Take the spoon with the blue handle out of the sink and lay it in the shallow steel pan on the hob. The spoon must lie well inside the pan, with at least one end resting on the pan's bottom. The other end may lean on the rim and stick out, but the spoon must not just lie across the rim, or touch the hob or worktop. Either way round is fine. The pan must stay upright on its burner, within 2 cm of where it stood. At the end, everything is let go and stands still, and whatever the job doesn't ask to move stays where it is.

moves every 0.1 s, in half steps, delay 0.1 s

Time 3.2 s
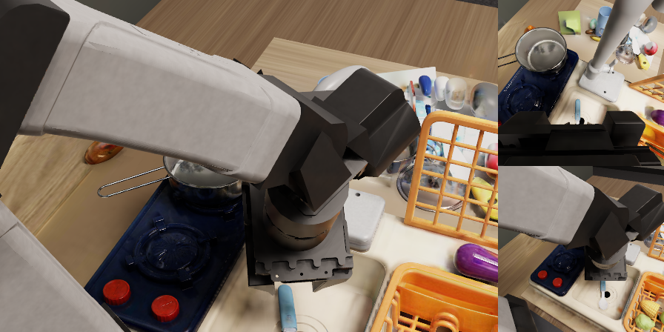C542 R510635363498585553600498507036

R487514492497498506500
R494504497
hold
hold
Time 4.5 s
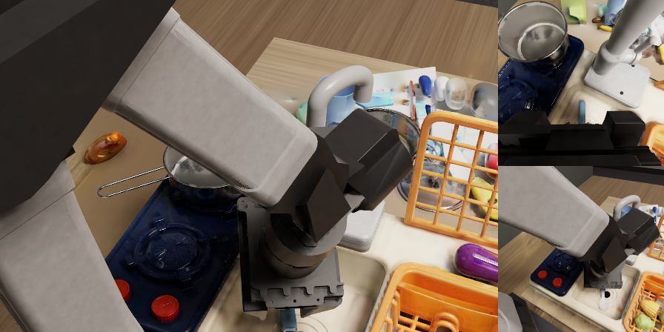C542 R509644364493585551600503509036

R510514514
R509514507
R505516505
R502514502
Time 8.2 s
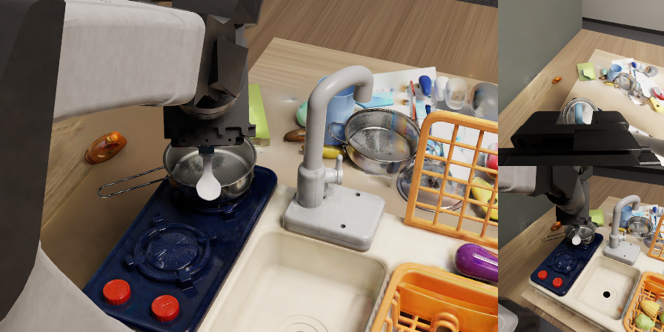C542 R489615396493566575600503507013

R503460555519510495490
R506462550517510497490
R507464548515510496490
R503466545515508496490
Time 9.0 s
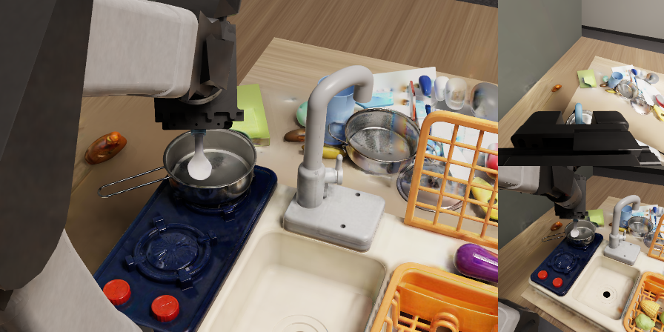C542 R487615403495561579600502506013

R506466527511506498490
R506468525511506498490
R506468525511506498490
R506468523509506497490
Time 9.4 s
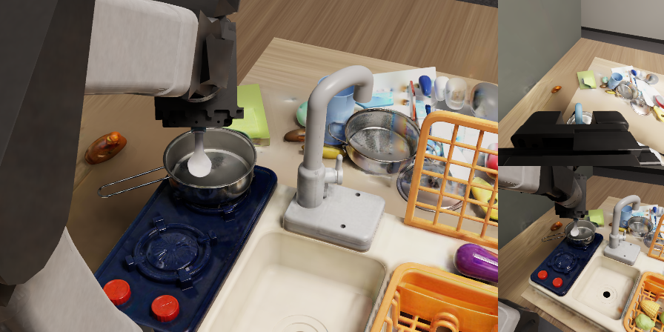C542 R488614404495560580600502505012

R505472521509504497490
R504480515507504497490
R503494505
hold
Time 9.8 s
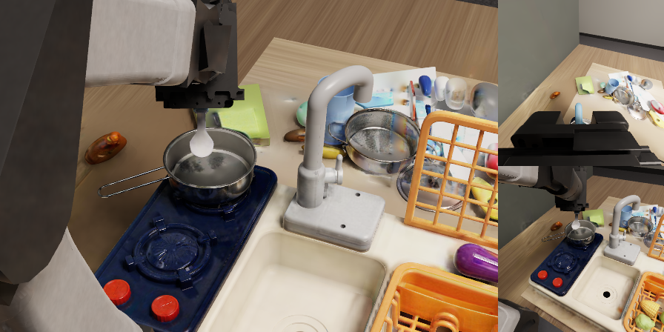C542 R488610407498557582600500503012

R500504498
R498504498
R498504498
R498502498
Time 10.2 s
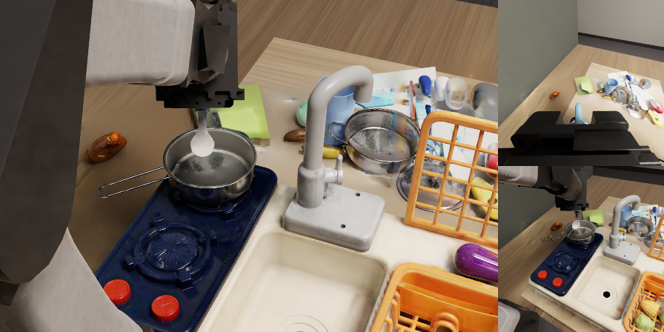C542 R488611407498557582600500502012

R498504498
R498504498
R498502498
hold
hold
R498504498
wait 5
R504522499
R509538497
R511552498
R511550496
R511538498
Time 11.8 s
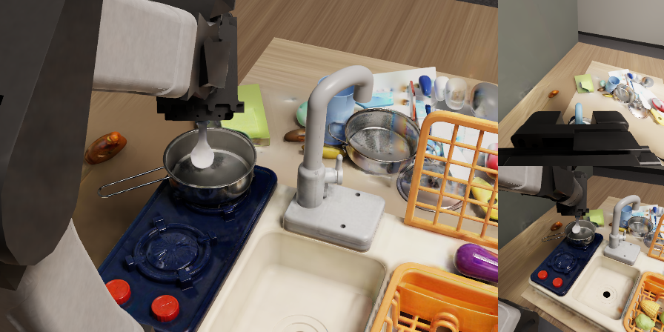C542 R488617406498559581600501502012

R510524502
R510520502
R508522499
R507524497
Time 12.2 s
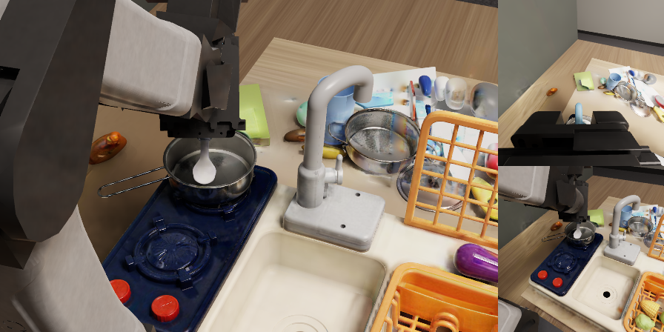C542 R489620406499558582600500502012

R507522495
R505522493
R505516493
R505512495
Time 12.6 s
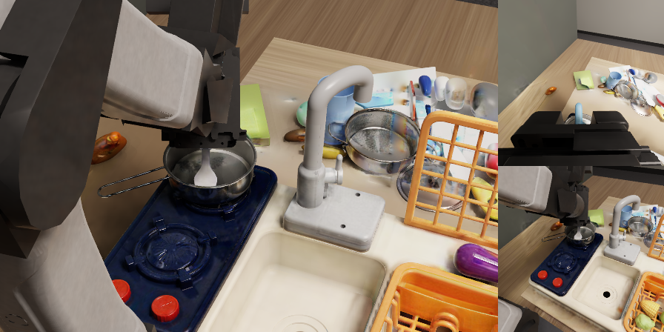C542 R489622406499557582600500501012

R505508497
R505508497
R505510495
R505510495
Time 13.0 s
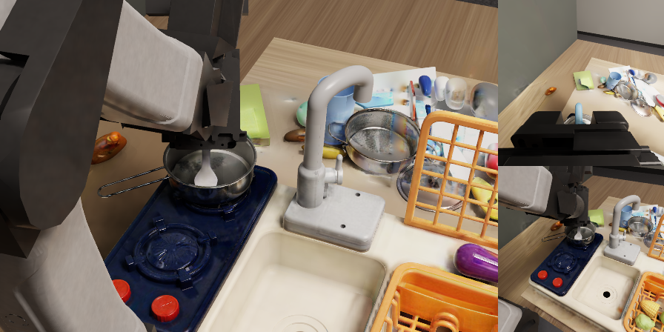C542 R489622406499557582600499501012

R503510494
R499506496
R498502500
hold
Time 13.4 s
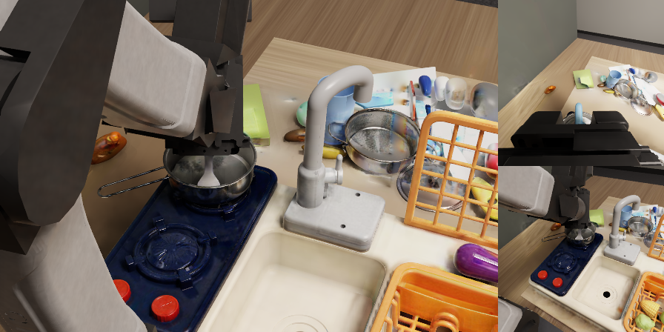C542 R490624405498557582600500502012

hold
R502498500500500502516
R500498500498500500516
R500500500498500500516
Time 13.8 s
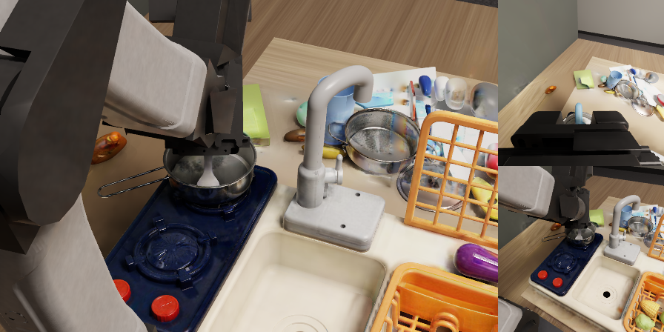C542 R490624405498557582600500502030

hold
hold
hold
R500474498
R501448496
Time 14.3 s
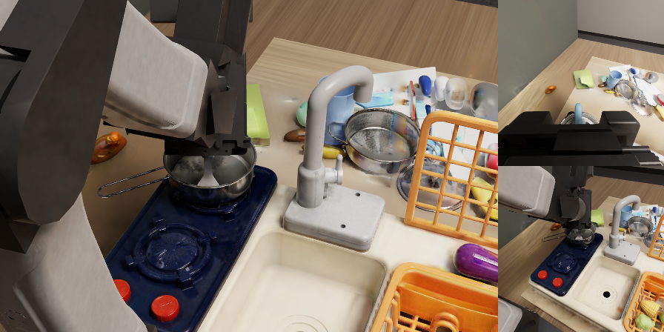C542 R490624405498558582600500503029

R500412488
R499380482
R493380465
R490402446
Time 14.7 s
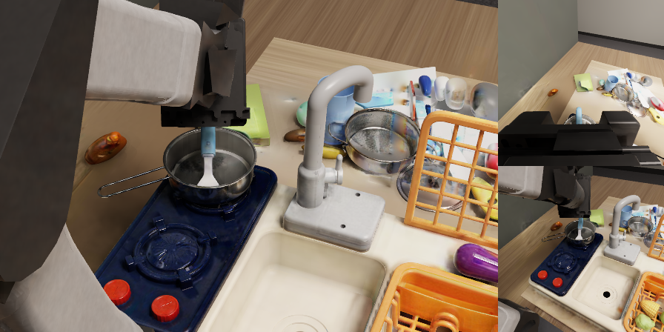C542 R490611405498556583600499503029

R490452448491500503500
R492488458489500504500
R494504475489500504500
R495502483493500503500
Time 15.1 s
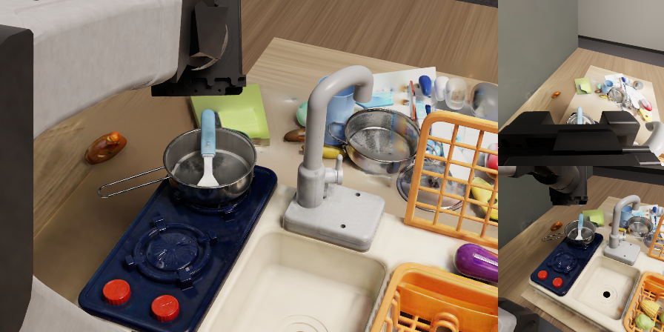C542 R489603400498557582600499502029

R498494489
R499490494
R499488496
R500486498
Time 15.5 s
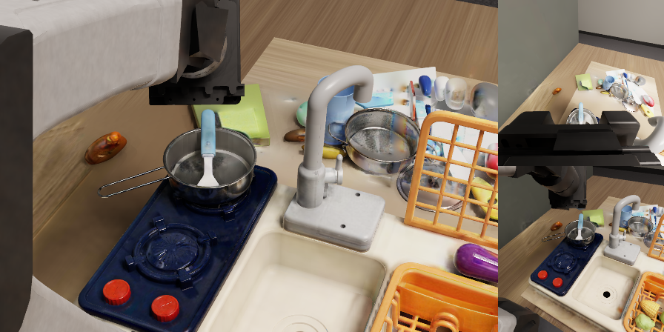C542 R488604398498559581600500502029

R500484502
R501488504
R501494504
hold
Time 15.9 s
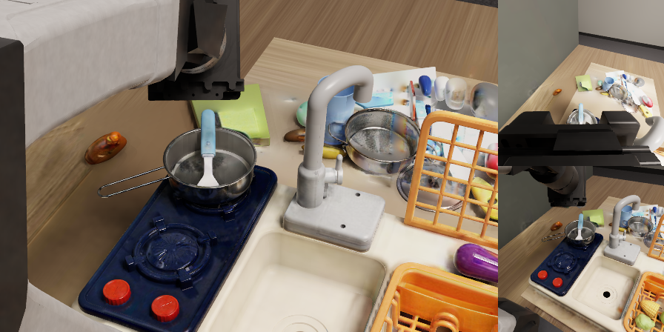C542 R488602398498558582600500503029

hold
hold
hold
hold
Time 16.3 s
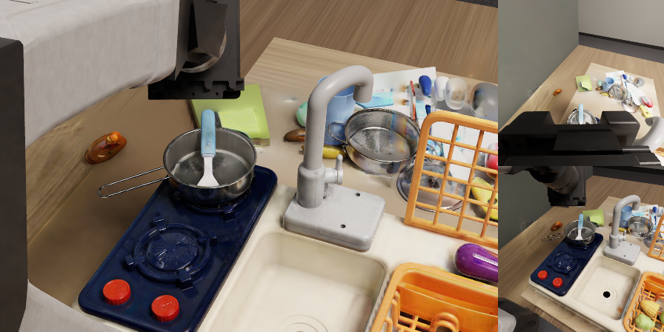C542 R488602398498558582600500503029

hold
hold
hold
hold
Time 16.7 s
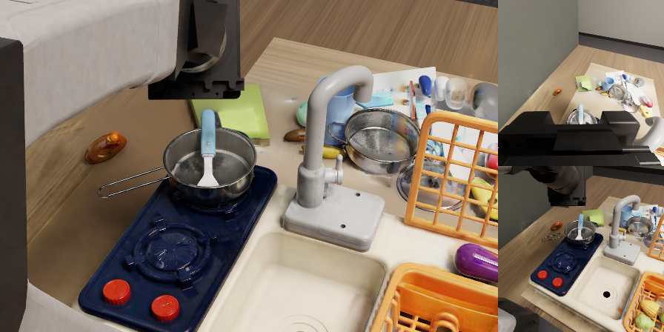C542 R488602398498558582600500503029

hold
hold
hold
hold
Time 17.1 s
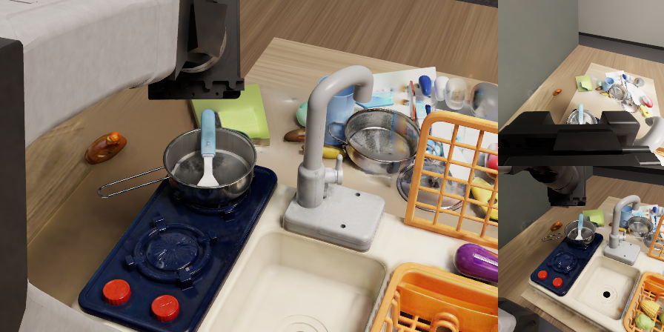C542 R488602398498558582600500503029

done
